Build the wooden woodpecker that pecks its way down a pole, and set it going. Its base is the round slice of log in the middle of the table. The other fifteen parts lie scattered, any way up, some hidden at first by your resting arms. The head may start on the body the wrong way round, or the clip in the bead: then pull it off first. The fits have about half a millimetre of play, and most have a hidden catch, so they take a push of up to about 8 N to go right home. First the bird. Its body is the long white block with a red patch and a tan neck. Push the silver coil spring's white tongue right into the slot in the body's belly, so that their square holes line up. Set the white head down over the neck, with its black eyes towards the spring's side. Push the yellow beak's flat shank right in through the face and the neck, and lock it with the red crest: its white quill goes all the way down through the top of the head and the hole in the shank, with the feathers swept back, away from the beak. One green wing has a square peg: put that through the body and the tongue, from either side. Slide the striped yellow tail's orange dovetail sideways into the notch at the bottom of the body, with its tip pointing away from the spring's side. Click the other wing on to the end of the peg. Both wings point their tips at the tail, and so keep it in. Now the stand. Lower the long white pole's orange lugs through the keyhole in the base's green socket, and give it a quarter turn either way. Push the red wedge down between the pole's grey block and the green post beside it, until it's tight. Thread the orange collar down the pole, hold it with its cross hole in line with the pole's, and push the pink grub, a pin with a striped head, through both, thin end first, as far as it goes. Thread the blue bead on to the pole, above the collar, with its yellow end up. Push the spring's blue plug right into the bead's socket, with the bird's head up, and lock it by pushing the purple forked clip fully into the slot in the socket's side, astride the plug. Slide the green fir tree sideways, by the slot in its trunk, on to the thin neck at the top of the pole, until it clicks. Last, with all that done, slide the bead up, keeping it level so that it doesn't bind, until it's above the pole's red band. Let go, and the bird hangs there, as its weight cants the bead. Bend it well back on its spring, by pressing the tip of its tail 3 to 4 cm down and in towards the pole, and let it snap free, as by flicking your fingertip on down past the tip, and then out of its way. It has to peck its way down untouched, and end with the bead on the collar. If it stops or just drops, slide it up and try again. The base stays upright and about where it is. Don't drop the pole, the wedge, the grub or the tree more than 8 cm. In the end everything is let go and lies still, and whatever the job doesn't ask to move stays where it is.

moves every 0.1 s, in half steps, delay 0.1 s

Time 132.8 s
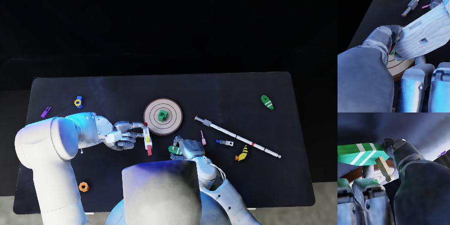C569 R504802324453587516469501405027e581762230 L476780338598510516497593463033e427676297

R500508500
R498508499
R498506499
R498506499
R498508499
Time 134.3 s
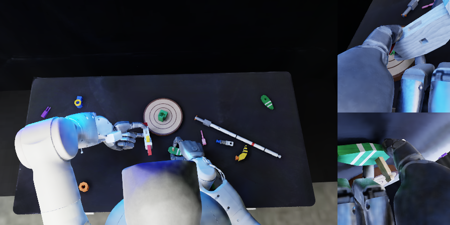C569 R504805324453587516469501405027e580762230 L476780338598510516497593463033e427676297

R500504500
hold
hold
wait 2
R500500500500500500514
R500500500500500500508
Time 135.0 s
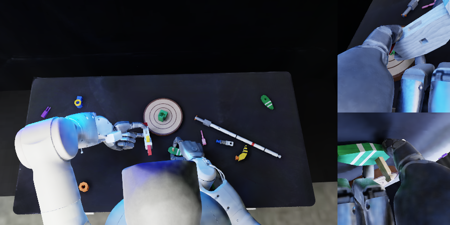C569 R504806324453587516469501405027e580762230 L476780338598510516497593463033e427676297

R500500500500500500505
hold
hold
hold
R500500500500500500507
R500498500500500500507
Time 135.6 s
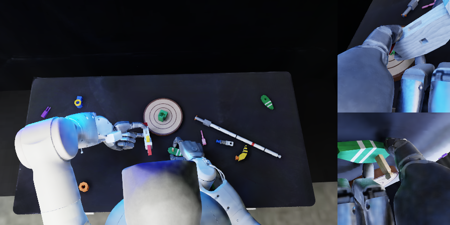C569 R504806324453587516469501405032e580762230 L476780338598510516497593463033e427676297

R500496500500500500509
R500496500500500500507
hold
hold
hold
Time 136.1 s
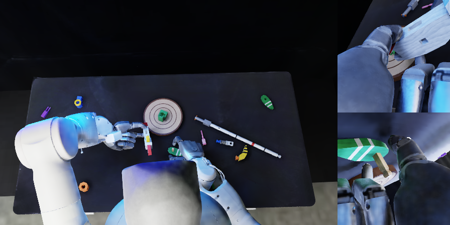C569 R504805324453587516469501405041e580762230 L476780338598510516497593463033e427676297

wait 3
R504490500 L508498497502498496490
R509478500 L514496493501498494490
R510474498 L517494492500498491490
R510474498500498500500 L518494495502498490490
R510476498 L516494494502498490490
R510476498 L517494492502498492490
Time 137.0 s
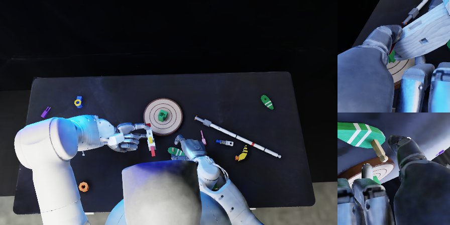C569 R506799324453587516470501405042e582761229 L479779337598503518504593465033e427677297

R510476498e493502486 L517494492502498492490
R507478499500498500500e489504486 L516496494500498491490
R511482501499496502517 L516496494500498491490
R521486503500498500517 L516494494502498490490
R525488503500498500508 L516494494502498490490
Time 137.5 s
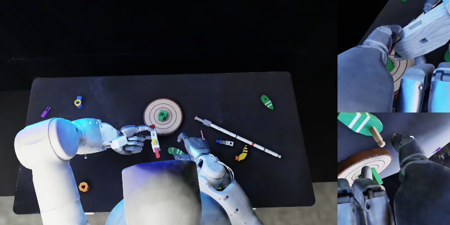C569 R509794324452587515471501404053e583760227 L484777335598494520512593466033e426679297

R525488503 L517494492502498492490
R525488503500496500500e504496491 L517494492502498492490
R523488502e502498490 L516494494502498492490
R522488501 L516496494501498489490
R521490503500496500500 L516496494500498491490
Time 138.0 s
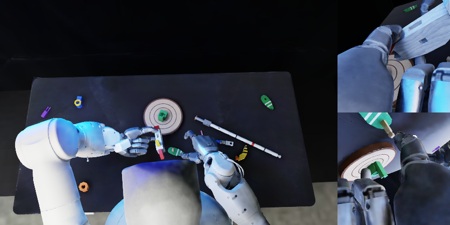C569 R516790324452587514473500404058e586759225 L488776333597486521521592467033e426681297

R522492504 L516496494502498492490
R526494505 L516494494502498490490
R525494503 L517494492502498492490
R525494503500498500500e504496491 L517494492502498492490
R525494503e503498493 L519494493502498490490
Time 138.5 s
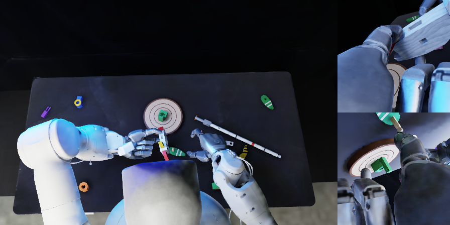C569 R523788325452587513475500403058e590757225 L493774332595478523529590469033e426683298

R525494503500496500500 L519496493502498492490
R527494504 L517496492500498491490
R524496505 L517494492500498491490
R522498504 L516494494502498492490
R525498503500498500500 L516494494502498490490
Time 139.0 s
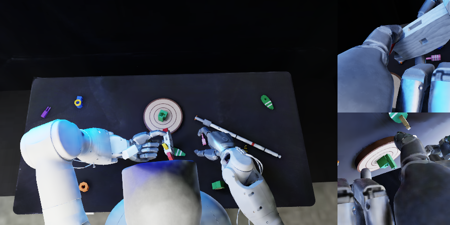C569 R530787326452587512477500403058e593755224 L497773330592470525537588470033e426686298

R527498504 L517494492502498490490
R527498504500496500500 L517496492502498492490e487518499
R527498504 L517496492502498492490e484520497
R527498504 L514494493502498492490
R527498504500498500500 L517494492500498491490
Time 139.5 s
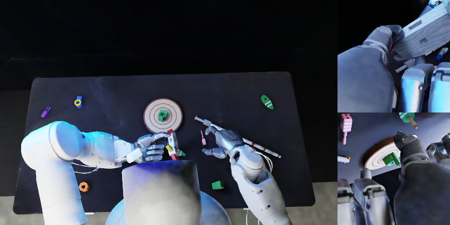C569 R537786328451587511479500402058e597752224 L502771328589462526545585473033e424690298

R524498505 L516496494500498491490
R524502505500496500500 L516496494502498490490
R525504503 L519494493502498490490e488522497
R526504505 L519494493502498492490e485522495
R526506505500498500500 L513496495502496492490
